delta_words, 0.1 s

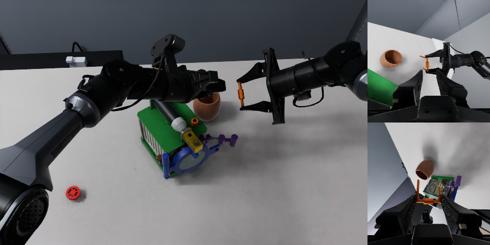R 141 550 478, -71 65 26, 10 46 -88, 59. L 61 498 452, 80 46 38, 58 -73 -36, 32. Camera 719, 0 81 59, 100 0 0

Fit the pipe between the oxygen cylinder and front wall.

R left 14 up 13 near 8 tipnear 3 cw 5 tipleft 5 close 41 L right 0 tipaway 0 close 1
